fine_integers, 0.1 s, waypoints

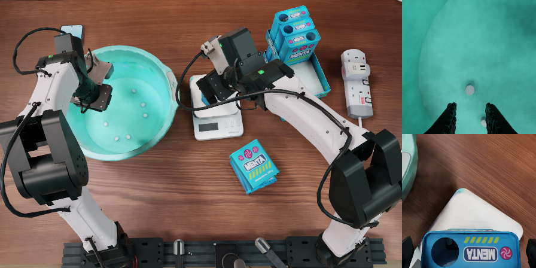R 414 15 143, 45 38 -81, 64 -77 -1, 88. L 387 327 50, 10 -3 -99, -26 -97 0, 22. Camera 25 43 903, 30 1 -95, -1 -100 -2
41446,1458,14258,-26338,-9480,-8532,8793,38668,32712,5015,30982,-4057,1620,2218

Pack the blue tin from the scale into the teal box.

41392,1359,12107,-26590,-9385,-8207,8820,38663,32658,4986,30824,-4065,1661,2152
